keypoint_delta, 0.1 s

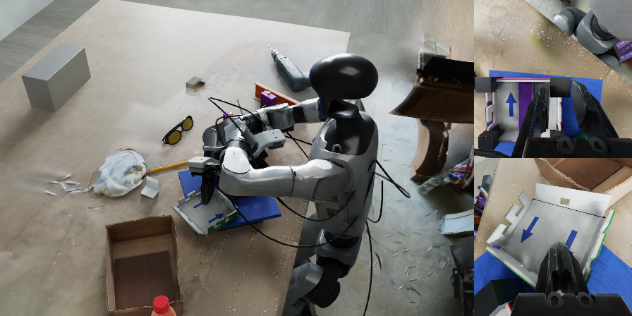R -78 971 927, -14 62 -77, -90 24 36, 0. L 82 915 982, 45 88 16, 35 -1 -94, 23. Camera 1047, 0 66 75, 100 0 0

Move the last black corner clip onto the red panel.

R502506502499507505500508506 L501509501490501522506501478
